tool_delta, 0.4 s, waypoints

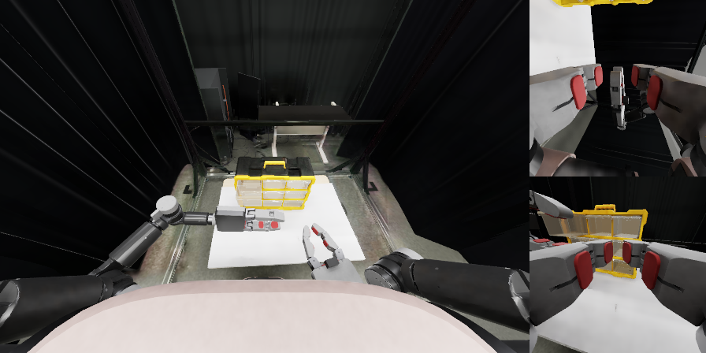R 195 621 257, -26 7 96, 97 0 26, 24. L 69 600 272, 99 15 3, 15 -99 0, 60. Base. Camera 843, 0 75 66, 100 0 0

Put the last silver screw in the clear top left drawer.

R400501507500500500500 L499401515500500500499 B500500500
